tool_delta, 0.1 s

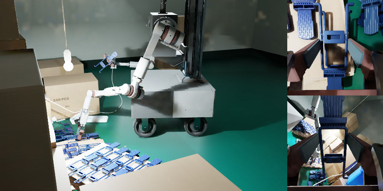R -290 487 2139, -3 -18 -98, -63 -76 15, 55. L -450 911 1672, -29 95 -11, -34 1 94, 55. Base. Head -5 58. Camera 975, 0 34 94, 100 0 0

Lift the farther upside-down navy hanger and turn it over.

R500500500500500500488 L495500503500499499490 E501500
